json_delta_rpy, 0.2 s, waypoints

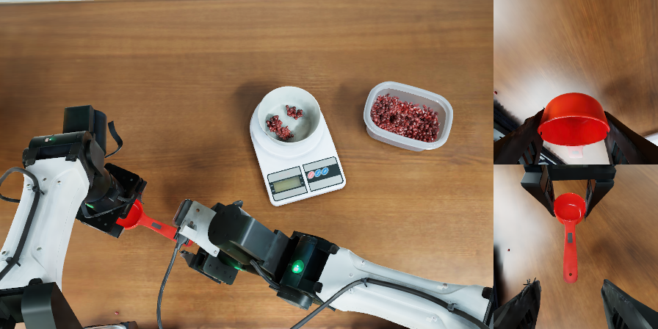R 181 130 132, 29 68 -67, 92 -40 -1, 55. L 234 256 98, -6 -10 -99, 91 -41 -2, 57. Camera 31 35 904, 34 1 -94, -1 -100 -2

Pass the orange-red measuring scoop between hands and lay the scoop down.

{"right": {"position": {"x": 11.5, "y": 16.7, "z": -1.5}, "rotation": {"roll": 1.7, "pitch": -1.2, "yaw": 0.5}, "grip": 0.57}, "left": {"position": {"x": 0.2, "y": 0.2, "z": 0.3}, "rotation": {"roll": 0.1, "pitch": -0.1, "yaw": -0.1}, "grip": 0.56}}
